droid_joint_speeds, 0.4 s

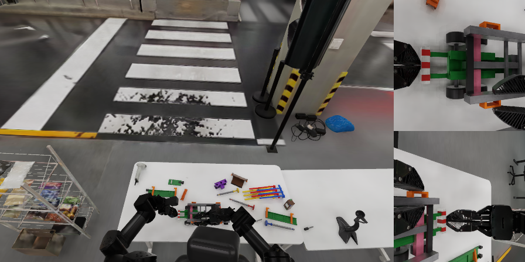R joints -15 -24 39 -81 -2 2 56, 371 30 80, 1 87 -50, 100 -2 -1, 22. L joints -29 39 -47 -79 -7 13 -62, 430 166 32, 0 -50 -87, -100 1 -1, 0. Camera -95 78 1398, 69 -4 -72, -2 -100 3

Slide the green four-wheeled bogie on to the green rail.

[0.00, 0.00, 0.00, 0.00, 0.00, 0.00, 0.00, 1.00, 0.00, -0.05, -0.02, -0.04, -0.02, 0.08, 0.01, 1.00]
